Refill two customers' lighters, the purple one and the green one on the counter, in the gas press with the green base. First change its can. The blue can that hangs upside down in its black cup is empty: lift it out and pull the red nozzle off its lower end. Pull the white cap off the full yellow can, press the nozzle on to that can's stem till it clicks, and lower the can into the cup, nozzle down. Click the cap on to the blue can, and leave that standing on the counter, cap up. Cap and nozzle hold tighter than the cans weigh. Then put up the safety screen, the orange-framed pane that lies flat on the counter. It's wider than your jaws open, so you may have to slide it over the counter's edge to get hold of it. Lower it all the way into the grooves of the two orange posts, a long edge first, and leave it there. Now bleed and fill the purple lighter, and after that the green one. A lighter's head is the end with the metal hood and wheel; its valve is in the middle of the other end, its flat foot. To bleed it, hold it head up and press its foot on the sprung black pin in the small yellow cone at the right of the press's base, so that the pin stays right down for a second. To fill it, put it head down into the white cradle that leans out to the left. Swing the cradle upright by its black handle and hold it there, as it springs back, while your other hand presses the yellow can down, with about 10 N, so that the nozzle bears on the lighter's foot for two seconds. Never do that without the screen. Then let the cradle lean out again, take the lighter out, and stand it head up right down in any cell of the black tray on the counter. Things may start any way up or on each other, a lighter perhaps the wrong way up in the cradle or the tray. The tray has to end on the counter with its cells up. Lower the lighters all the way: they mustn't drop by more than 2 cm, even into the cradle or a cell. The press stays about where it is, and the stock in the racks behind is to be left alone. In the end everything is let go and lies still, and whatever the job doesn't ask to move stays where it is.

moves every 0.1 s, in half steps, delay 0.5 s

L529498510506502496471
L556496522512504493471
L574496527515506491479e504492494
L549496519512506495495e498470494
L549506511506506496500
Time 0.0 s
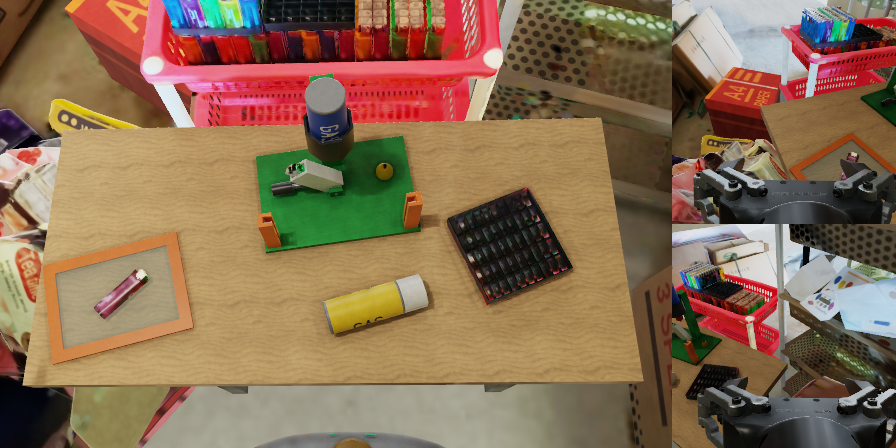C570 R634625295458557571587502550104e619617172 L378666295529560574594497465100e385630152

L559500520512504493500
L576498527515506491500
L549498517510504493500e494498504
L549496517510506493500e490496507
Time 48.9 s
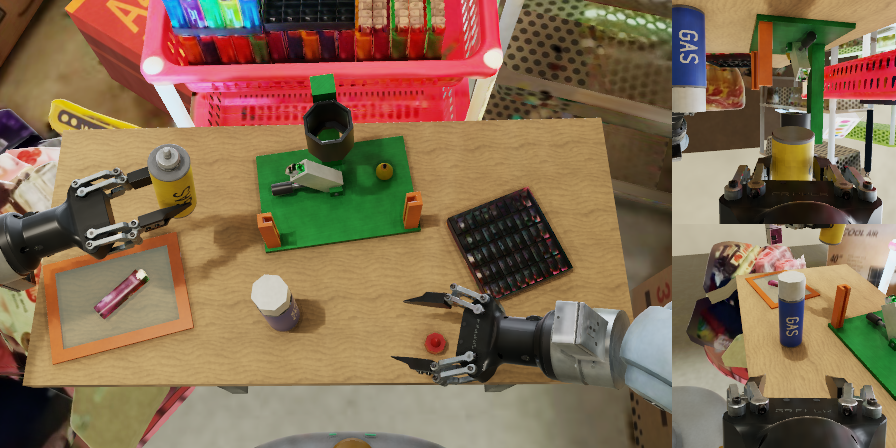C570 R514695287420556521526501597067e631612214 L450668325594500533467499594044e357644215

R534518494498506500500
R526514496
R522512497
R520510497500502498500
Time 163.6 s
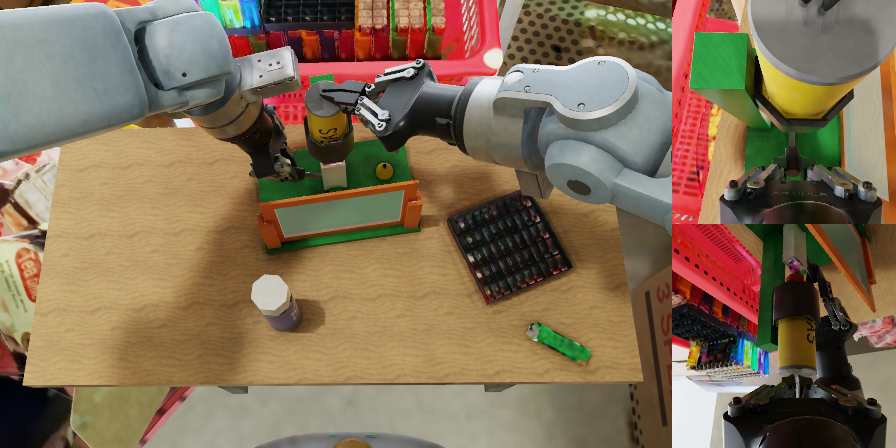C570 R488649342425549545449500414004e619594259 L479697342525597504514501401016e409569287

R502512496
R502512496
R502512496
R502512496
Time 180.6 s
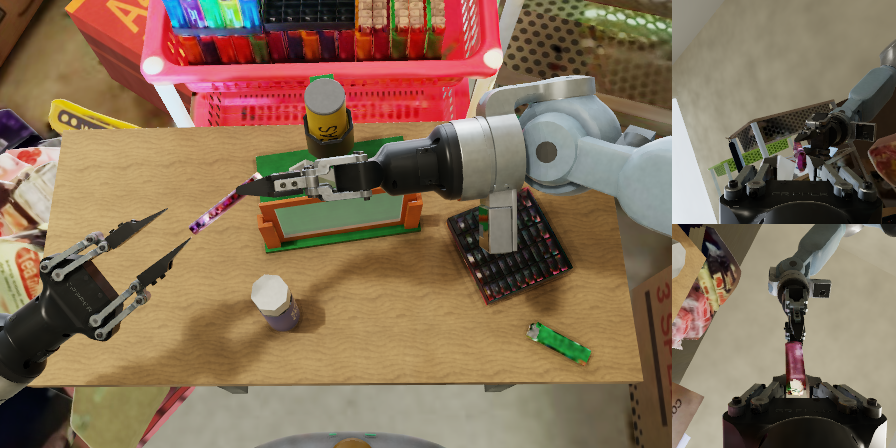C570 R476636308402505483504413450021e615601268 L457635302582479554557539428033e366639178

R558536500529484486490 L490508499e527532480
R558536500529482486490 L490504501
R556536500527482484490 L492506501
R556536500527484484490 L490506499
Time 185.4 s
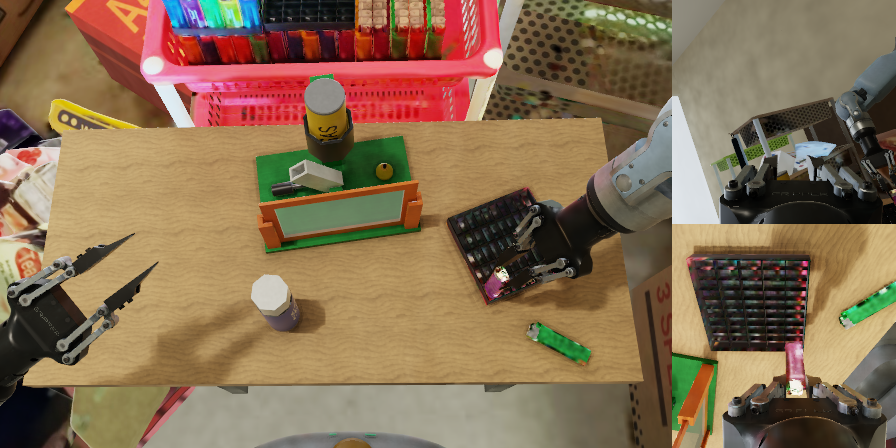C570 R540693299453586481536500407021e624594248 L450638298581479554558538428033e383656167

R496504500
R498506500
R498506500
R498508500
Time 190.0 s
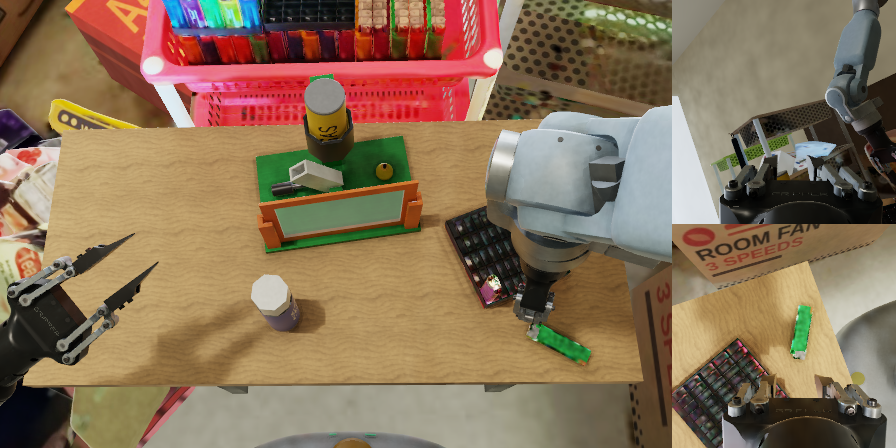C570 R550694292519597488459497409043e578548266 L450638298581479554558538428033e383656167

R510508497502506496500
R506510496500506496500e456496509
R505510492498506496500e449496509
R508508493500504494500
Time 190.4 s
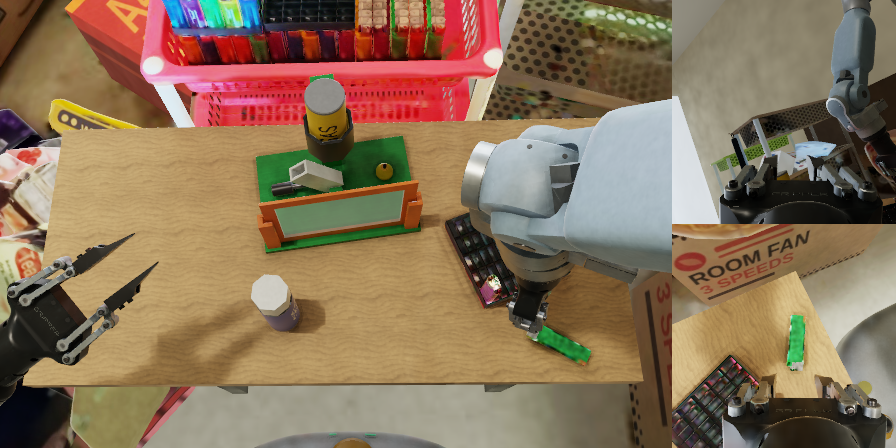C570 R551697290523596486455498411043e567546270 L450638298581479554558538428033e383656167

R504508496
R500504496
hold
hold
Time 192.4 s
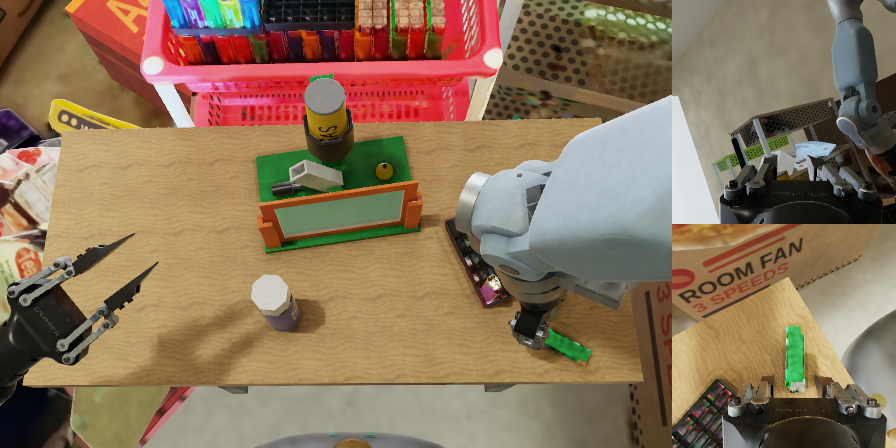C570 R556708287528595484449501414043e557551279 L450638298581479554558538428033e383656167

R504508500
R502504500
hold
hold
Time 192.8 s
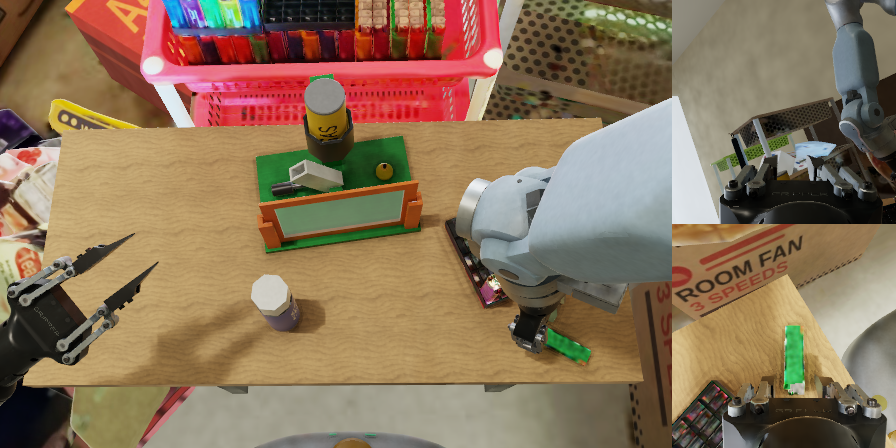C570 R556710287528595484450500414043e558553281 L450638298581479554558538428033e383656167

hold
hold
hold
hold
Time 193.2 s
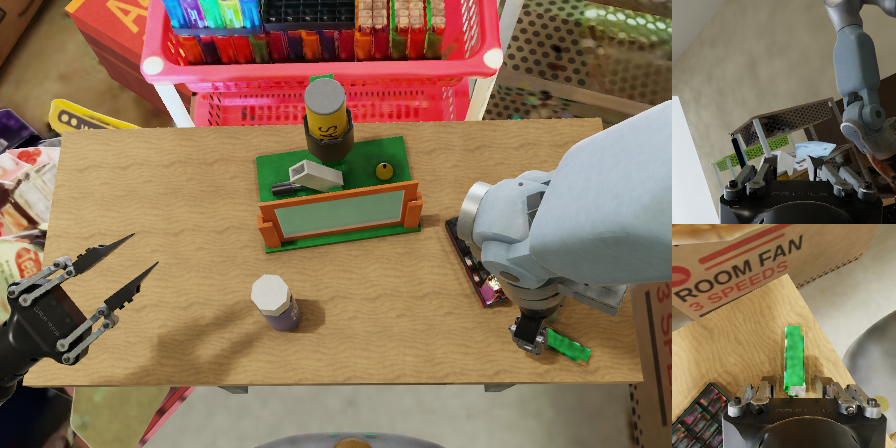C570 R556711286528595484449500414043e558554281 L450638298581479554558538428033e383656167

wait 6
R502502502500502500460
R502502502500502500460
R500502498500502502468
R500502498500500502480
R500502498500500500480
R500502498500500500480
hold
hold
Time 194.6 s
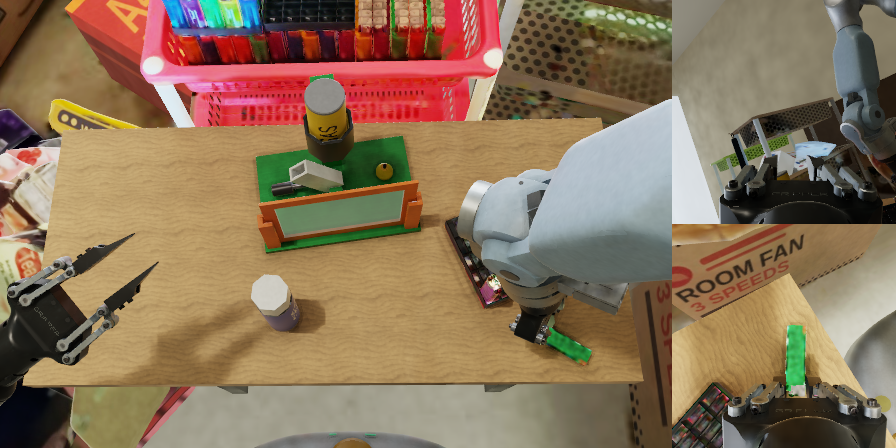C570 R556711287528595485449501414021e558554281 L450638298581479554558538428033e383656167

hold
hold
R500472498
R500442498
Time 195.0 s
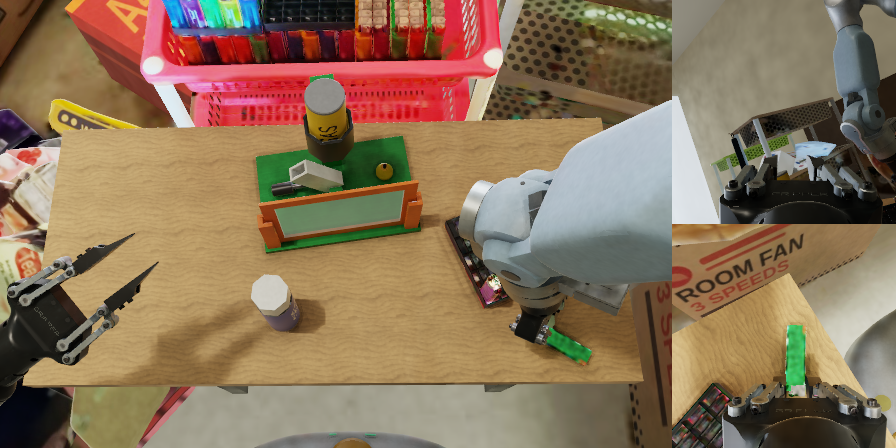C570 R556711287528595484449501414021e559551278 L450638298581479554558538428033e383656167

R493430520503498510490
R482434537505494520490
R477452554510494529490
R474468566512494535490e551484453
R474476568512494537490e548494465
R476476570512492535490
R474476568510492535490
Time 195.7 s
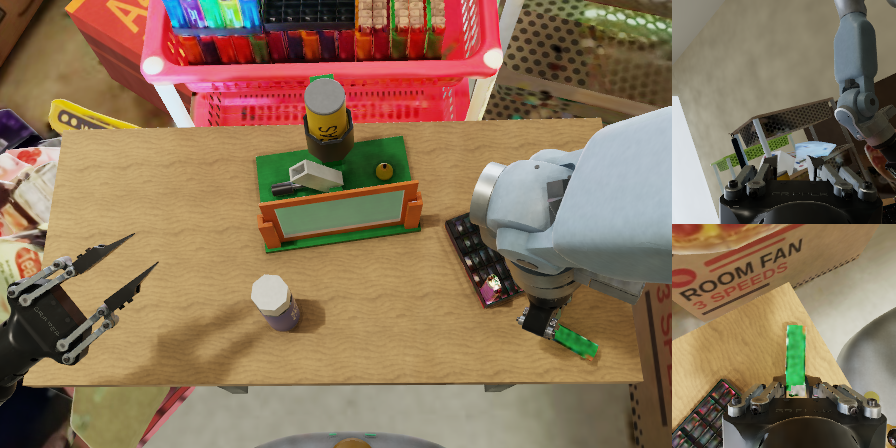C570 R555699289521597485452497413021e564546271 L450638298581479554558538428033e383656167

R474476568510492535490
R472478568512494537490
R470480566512494537490
R468482562510492535490
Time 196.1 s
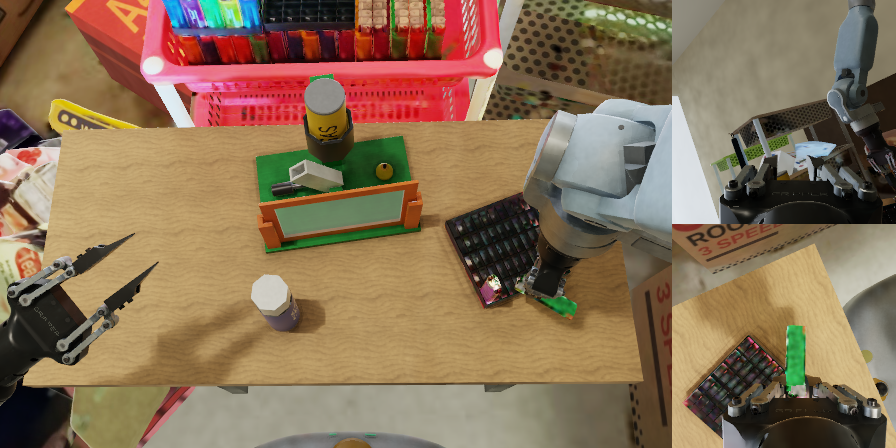C570 R547693303492600494460492409021e577545262 L450638298581479554558538428033e383656167

R464482562510492535490
R462482563510492537490
R462484561510492537490
R462484561510492535490
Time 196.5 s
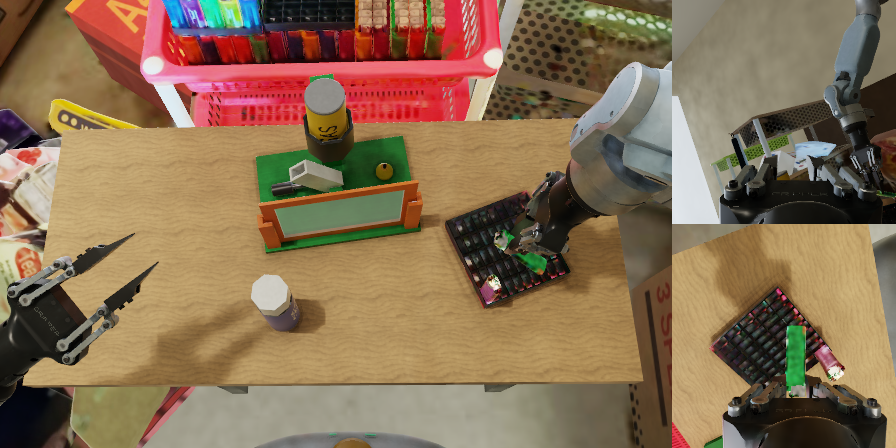C570 R541689314468595500468489406021e588550261 L450638298581479554558538428033e383656167

R460484559510490535490
R460484561510492535490
R462484561510492535490
R457486555510492537490
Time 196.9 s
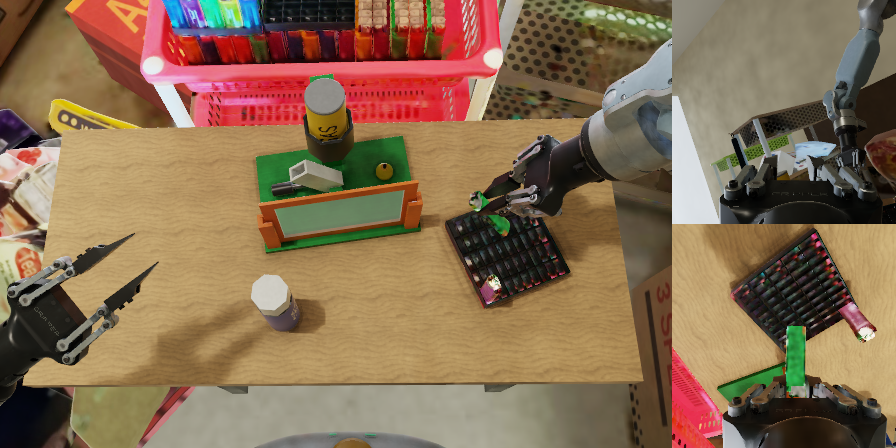C570 R533685325444583504477489403021e597560264 L450638298581479554558538428033e383656167

R455490551510492537490
R454498535510492533490
R456502525508494528490
R463504514505494522490e511568517
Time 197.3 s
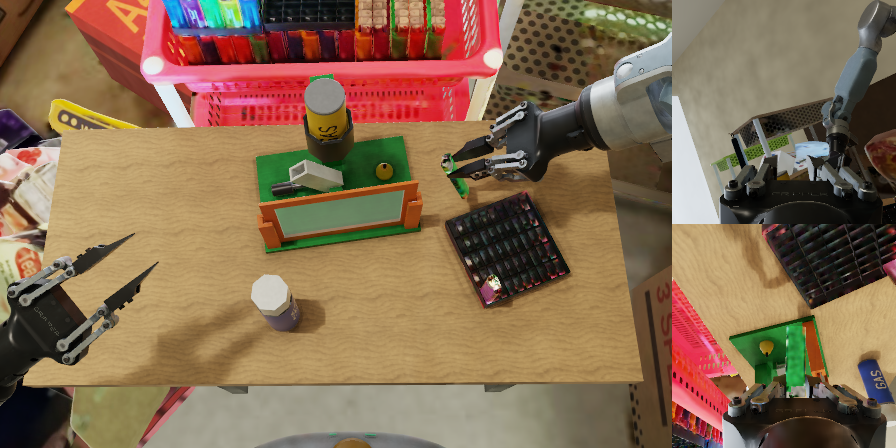C570 R522680337421562504489492401021e602575272 L450638298581479554558538428033e383656167

R475514510505496514490e515564509
R487520509503500510490
R490520507500500506490
R492518505500498506490
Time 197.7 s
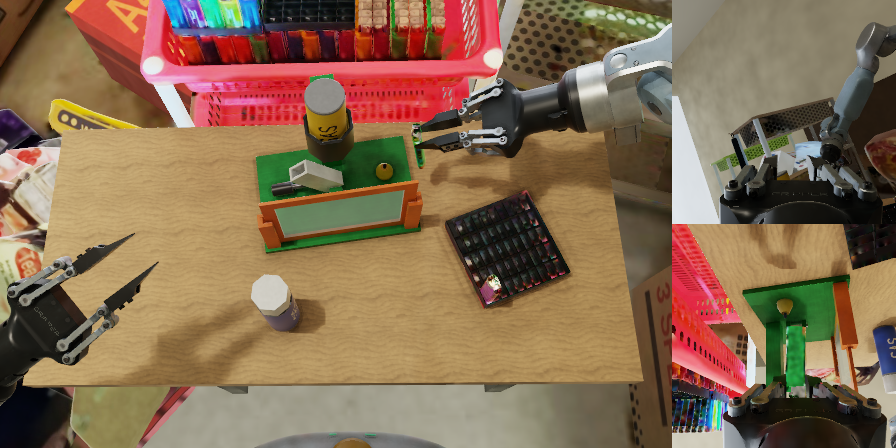C570 R514679343410543503495496400021e602587278 L450638298581479554558538428033e383656167

R492512505e512540497
R496514504502500502490e517542491
R496506506502502506490
R496508504
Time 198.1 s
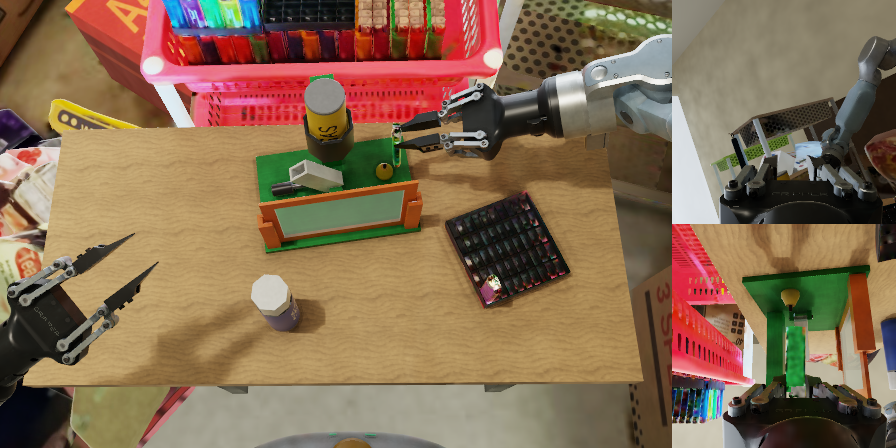C570 R509683344406535502498498400021e604598280 L450638298581479554558538428033e383656167

R496510502500500502490
R496506502e508530495
R498504502e512526493
R502498506
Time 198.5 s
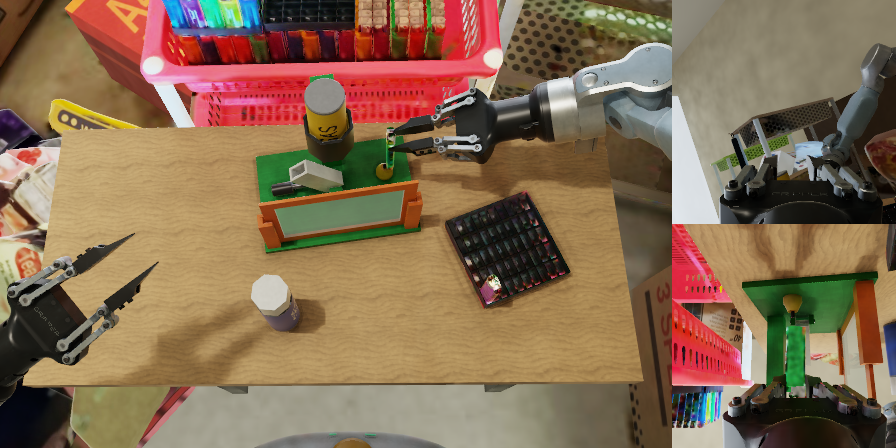C570 R508685345406533501498499400021e605604280 L450638298581479554558538428033e383656167

hold
hold
hold
hold
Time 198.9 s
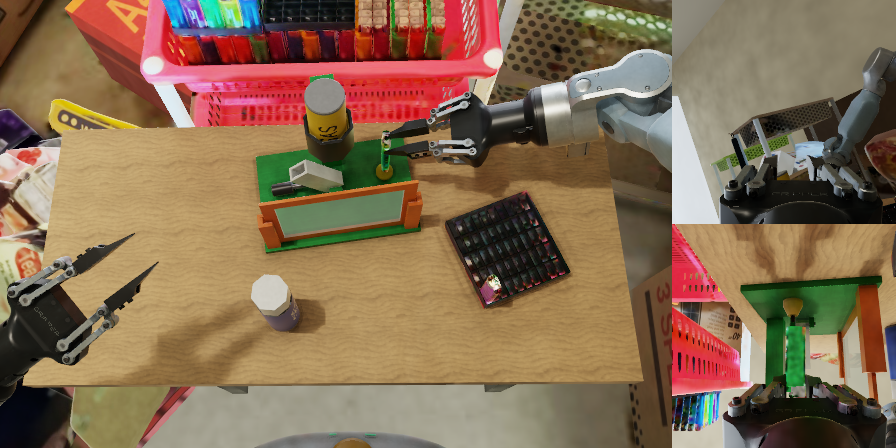C570 R507686345405532501498499400021e605606280 L450638298581479554558538428033e383656167

R502506500500500502490
R502510500
R502514500
R498510500e506524494
R498510500e509528491
R500510500
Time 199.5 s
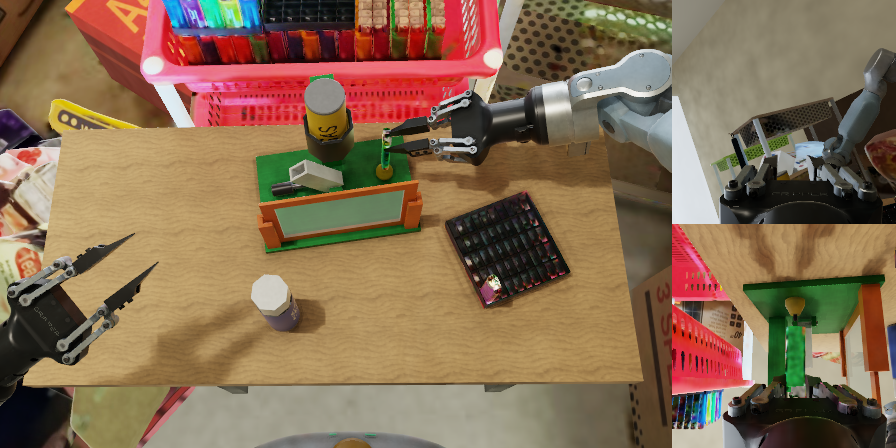C570 R507686345405532501498499400021e606608280 L450638298581479554558538428033e383656167

R502512498
R504514496
R506516494
R506516494e509524489
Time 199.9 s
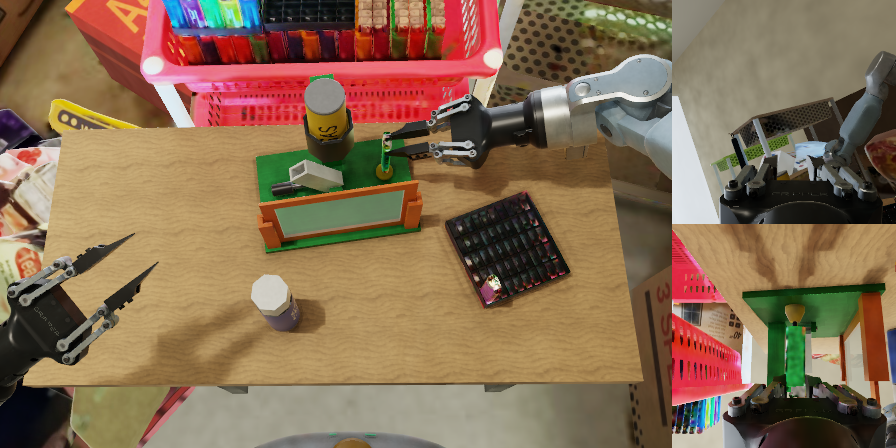C570 R507689345405531501498499400021e606611279 L450638298581479554558538428033e383656167

R506516494e509522489
R506516494
R506516494
R504516494
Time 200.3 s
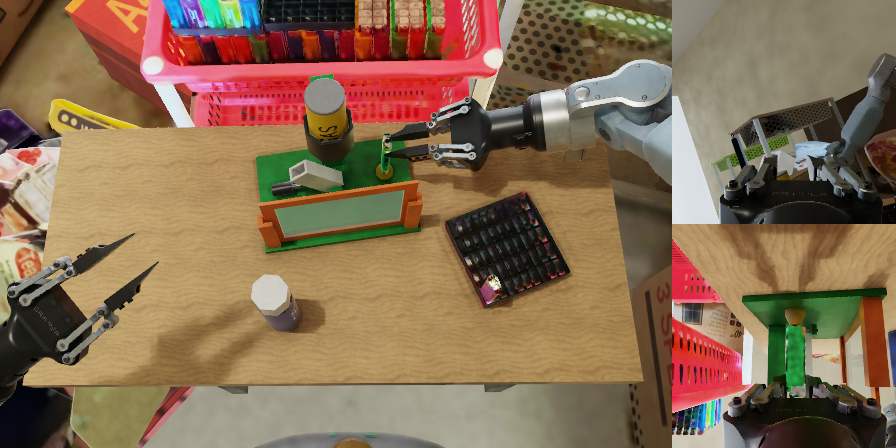C570 R507689345405530501498499400021e607613279 L450638298581479554558538428033e383656167

R504516494
R506516494
R506516494
R504516494
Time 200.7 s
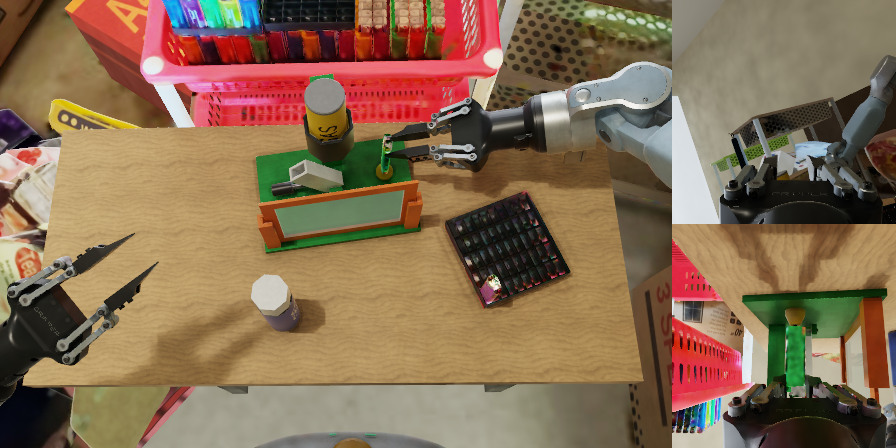C570 R507689345405530502498500400021e608615278 L450638298581479554558538428033e383656167

R504516494
R506516494
R506516494
R504516494
R504516494
R506516494
R506516494
R504516494
R504516494
R506516494
R506516494
R504516494
R504516494
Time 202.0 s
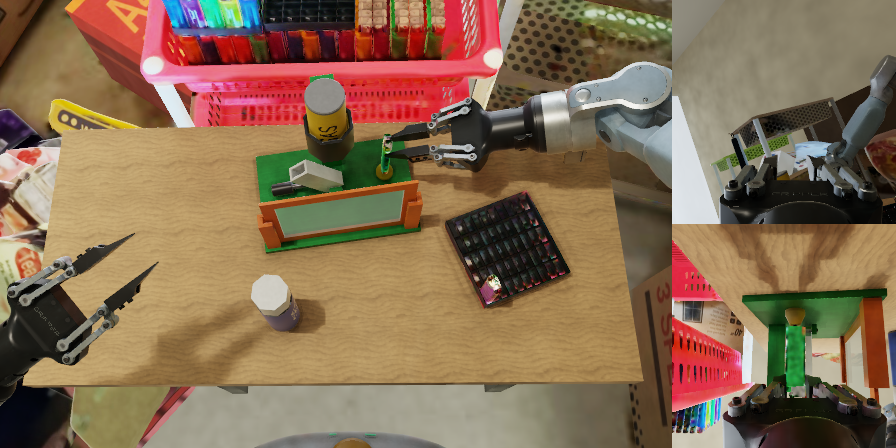C570 R507689345405530502498500400021e608615278 L450638298581479554558538428033e383656167

R506516494
R506516494
R504516494
R504516494
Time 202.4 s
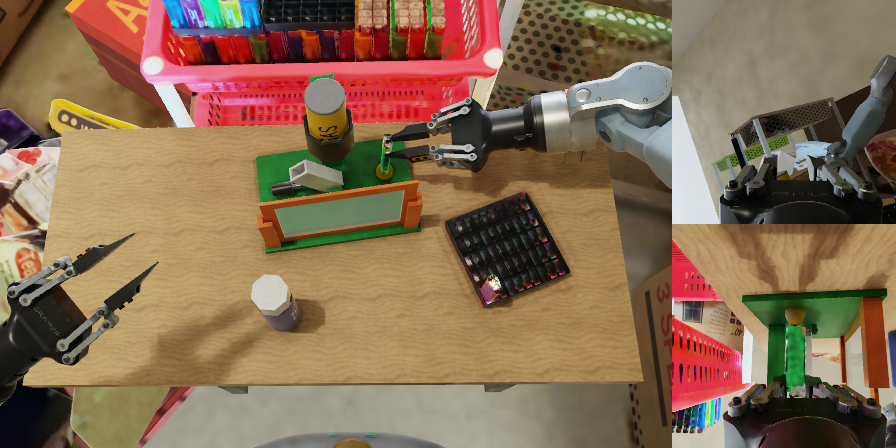C570 R507689345405530502498500400021e608615278 L450638298581479554558538428033e383656167

R506488494 L492504505498496498500
R506458494 L485508509494492496500
R503432492494498500490 L483510509494490496500
R499424488488500505490 L487508509496492496500
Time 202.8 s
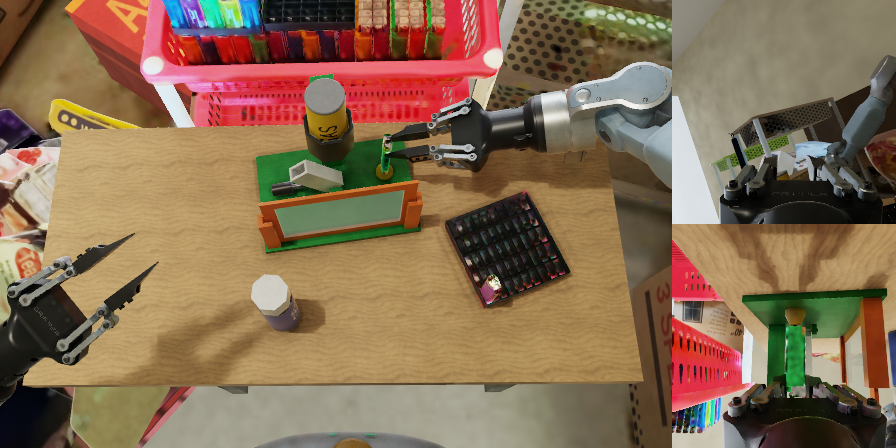C570 R507689345405530502498500400021e608614277 L450638298581479554558538428033e383656167

R497430490486502505490 L490506507496494496500
R497430486482502507490 L490508507494494496500
R497426482478502507490 L488508507494492496500
R499426480478502507490 L490506507496494498500
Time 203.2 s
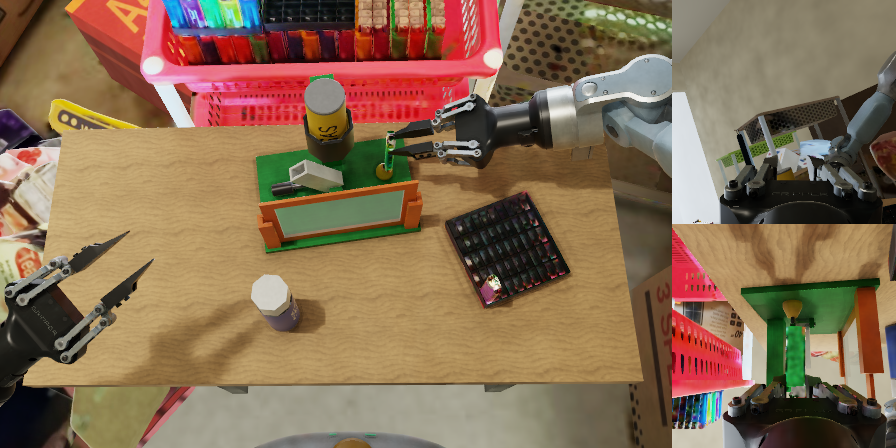C570 R509683344405531500498496400021e610612275 L447639299578479558562535430033e384657166

R490428477475502510490 L488508507496494498500
R482430471471504510490 L485510509494492496500
R487454479480502507490 L488508507494492496500
R476466475480504507490 L488508507496492496500
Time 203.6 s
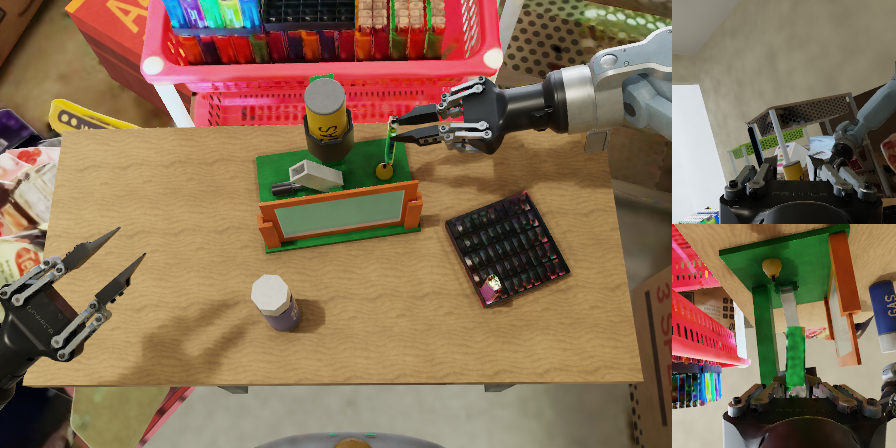C570 R509667341404526498496480402021e613607271 L445640301575479563566531432033e387656163

R464472466470506508490 L487508509494492496500
R453474455466506508490 L483510509492492495500e503490490
R451480453464508508490 L483510509494490494500
R447484455464508508490 L483510509494490496500
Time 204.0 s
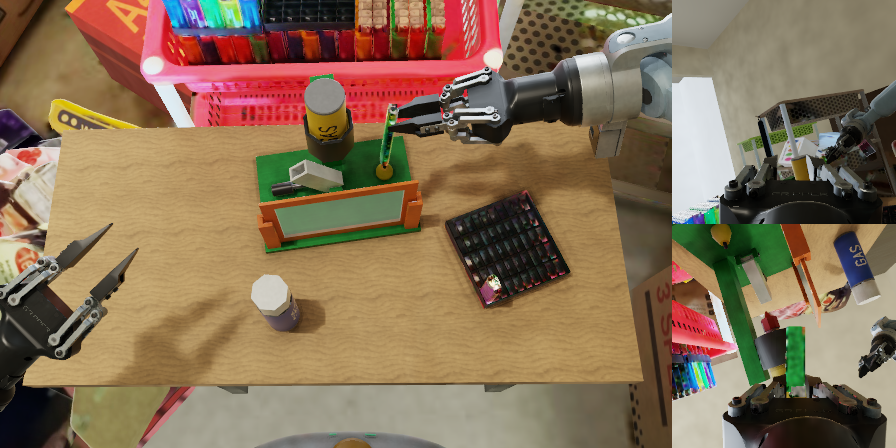C570 R507656337402520497496465407021e616604267 L442642302571480567570527434033e388656162

R443486458466508508490 L485510509492490497500
R436486464467508510490 L485510511494490494500
R432488468465508512490 L487510511494490494500
R426488477469510512490 L495508516494494496500
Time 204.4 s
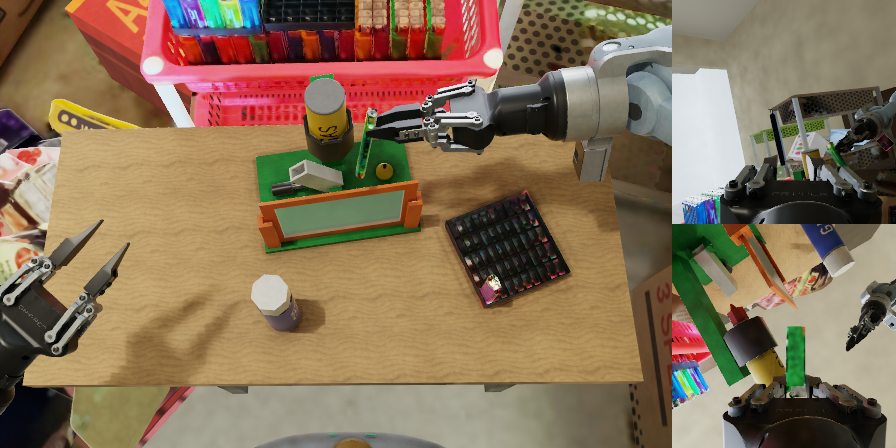C570 R499651331401514499492443418021e617604265 L438644305566480573575522438033e390656160

R425488481471510512490 L501502518496496496500
R447492483480506507490 L505498514
R447494489482506507490 L509496511
R438490502479510511490e480524529 L511496513
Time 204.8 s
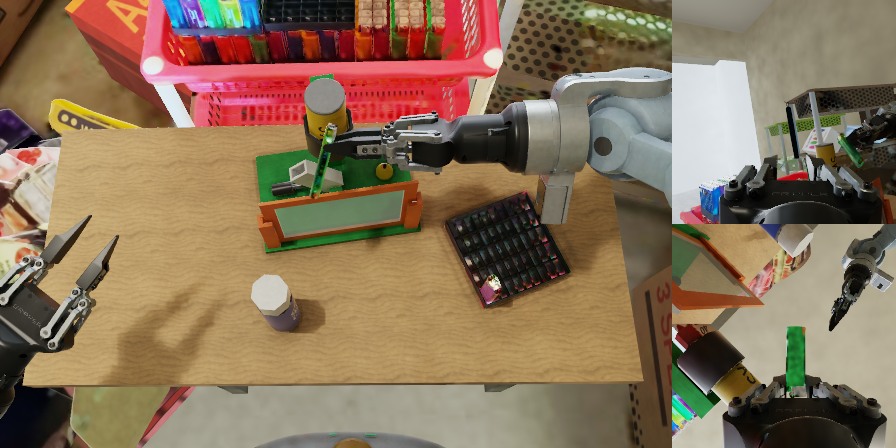C570 R485648326400506506492422438021e617605265 L435646307559482579581516443033e391656159

R437492492481506509490e480524529 L511494511e485498511
R440492496481508509490 L513494511e485496511
R432490502479512511490 L515494511
R435494494481508509490 L513496511
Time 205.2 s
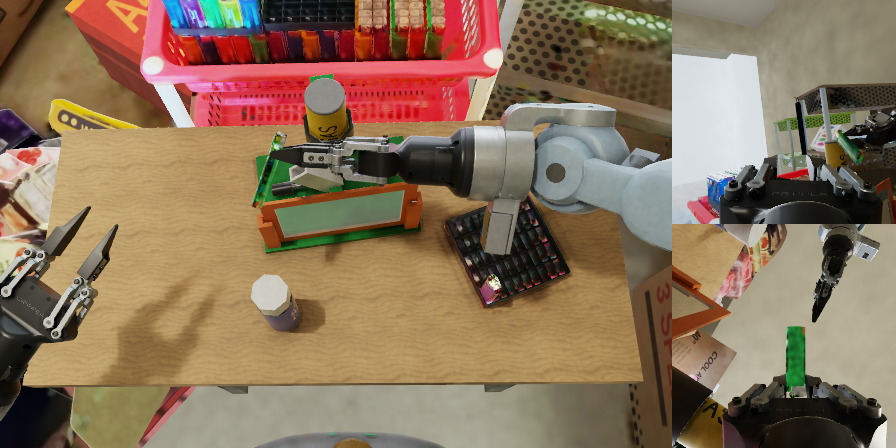C570 R473646326401501513493413452021e614608270 L435647310558483580582514444033e390657160

R444494496482508507490 L511494509
R452492501484508507490 L509496509
R456494495488504507490 L509496507
R466496498490504505490 L508496505
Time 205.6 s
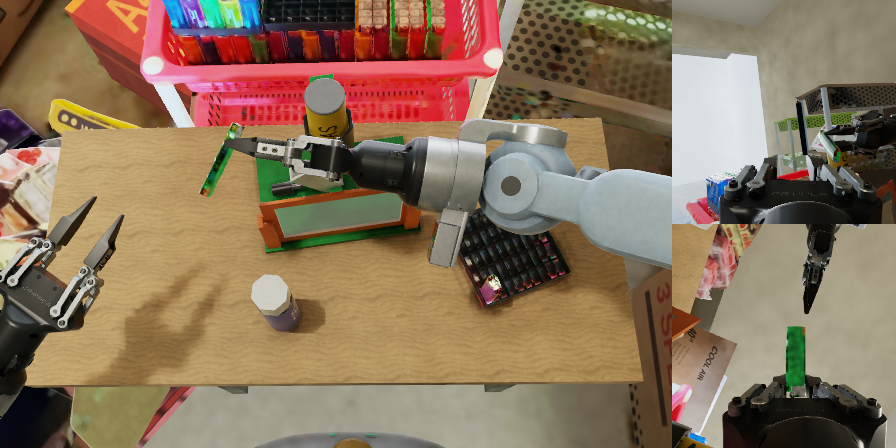C570 R461644327402496521497406466021e609612276 L437646313558483580582514444033e388657162

R472496500490504505490 L506496506
R482496497494502504490 L506496504
R492500497 L509496507
L511496511
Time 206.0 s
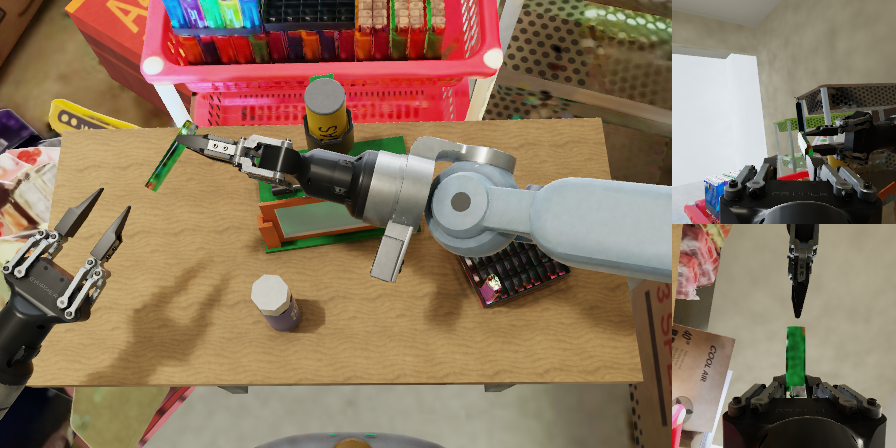C570 R451643328404493526500403476021e604615282 L438646314558483580582514444033e387658164

L513494509
L508496505
Re496488504 L508496505
Re496486504 L509496507
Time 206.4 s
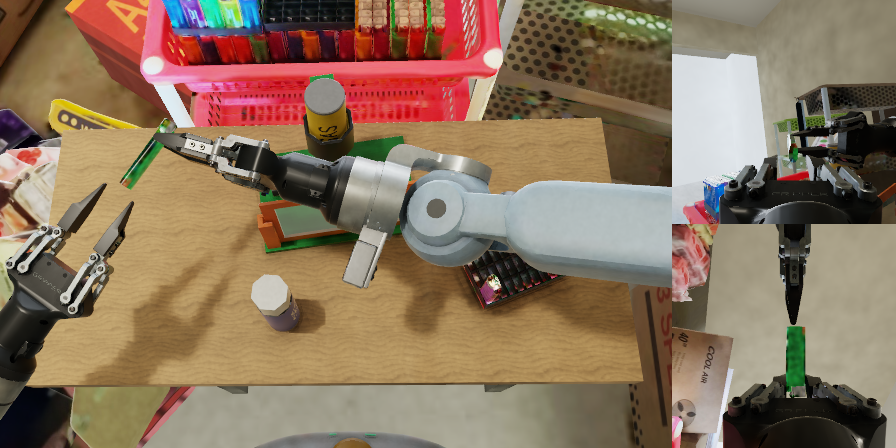C570 R449643328404492528502402479021e601616284 L439646316558483580582514444033e387659165

L509496507
L509496507
L506496506
L504496502
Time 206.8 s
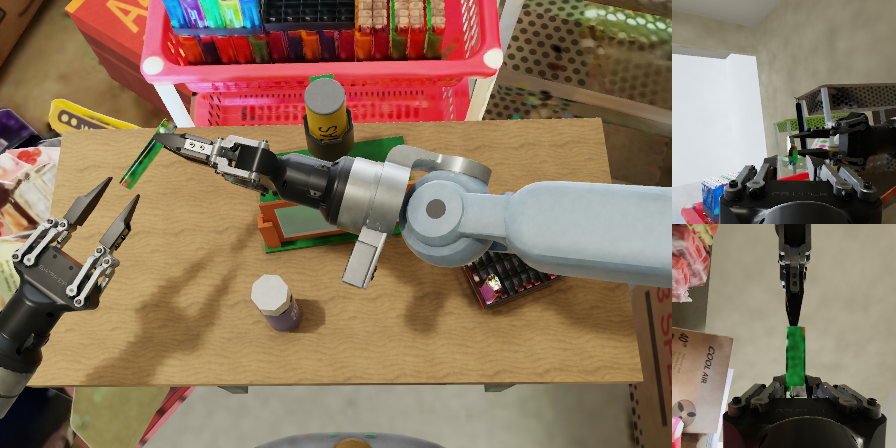C570 R448642328404492528502402479021e601616284 L440645317558483580582514444033e386660167

hold
hold
hold
hold
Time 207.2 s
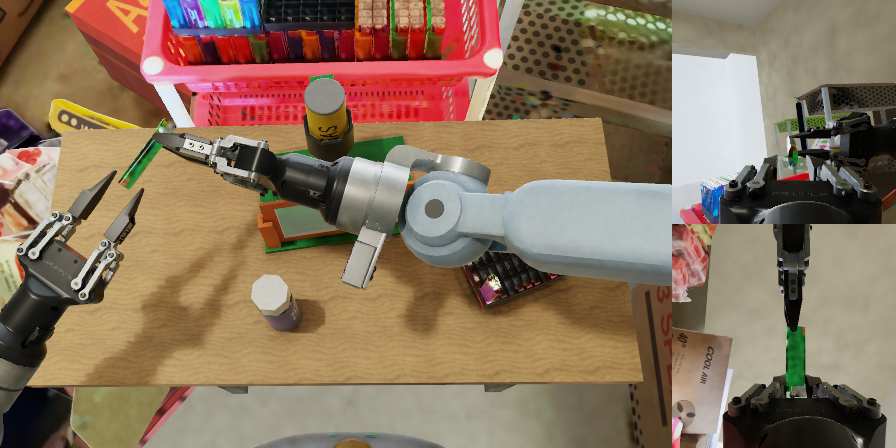C570 R448642328404492528502402479021e601615285 L441645318558483580582514444033e385661169

hold
hold
hold
L502500502498496502500
L504500504498494502500
L504498500
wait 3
L500502500498500500467
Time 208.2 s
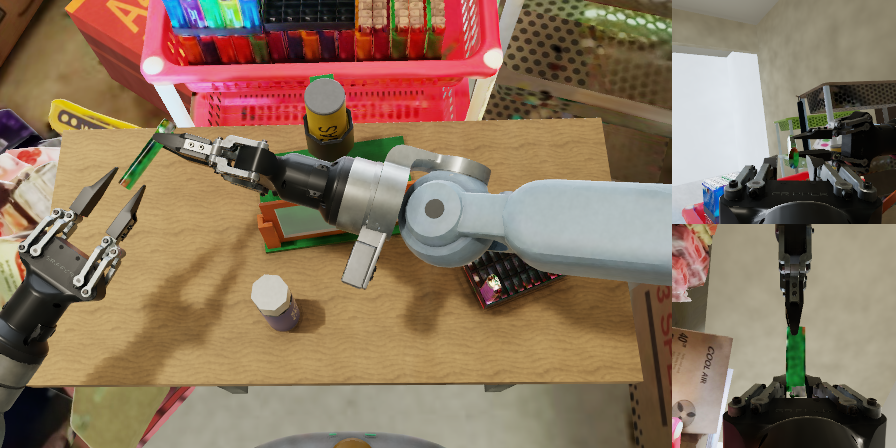C570 R448643328404492528502402479021e601615285 L442644319556484581583515446033e385661169

L500502500498500500467
L500498500500500500478
L500498500500500500491
L500500500500500500491
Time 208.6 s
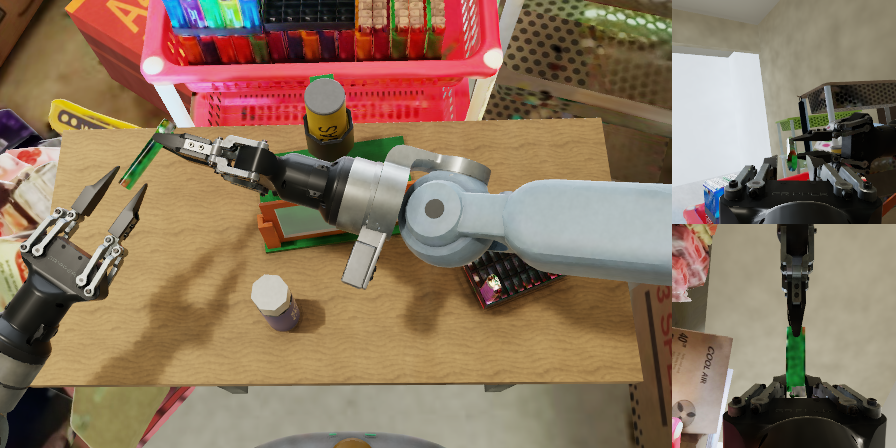C570 R448643328404492528502402479021e601615285 L442644319556484581583515446033e385661169

L498500500500500500491
L498500500
L500500500
hold
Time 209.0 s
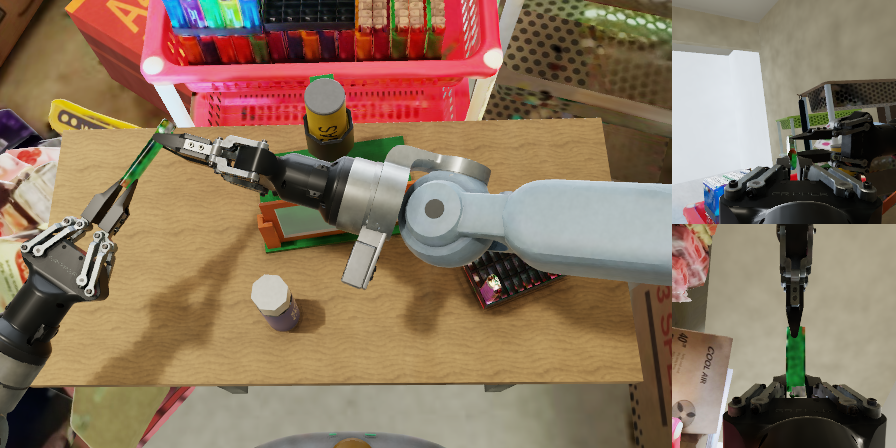C570 R448642328404492528502402479021e601615285 L442644319556484581583514446009e385661169

hold
R500500500500500498524
R500500500500500498524
R500500500500500500521
R502502500500500500507
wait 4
R530502492502500500500 L493504490498502502491
